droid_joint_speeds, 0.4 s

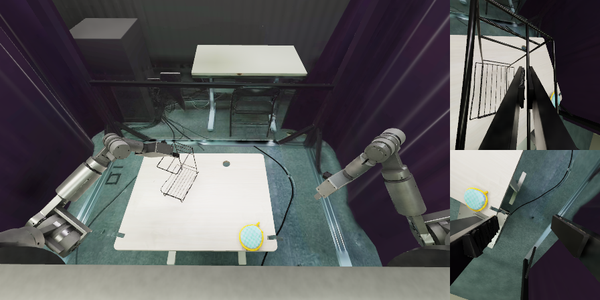R joints 120 -51 -101 -107 44 123 8, 439 -406 309, 9 9 -99, 49 -87 -3, 70. L joints 58 70 -62 -83 -42 66 -26, 643 239 288, 34 -61 -72, -32 -79 52, 3. Torso joints 276. Base. Camera 62 2 1036, 64 0 -77, 1 -100 0

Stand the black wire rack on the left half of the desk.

[-0.12, -0.24, -0.50, 0.16, -0.09, -0.61, -0.56, 0.27, 0.13, -0.27, -0.28, 0.01, -0.29, 0.02, 0.35, 0.99, 0.000, 0.000, -0.001, 0.002]
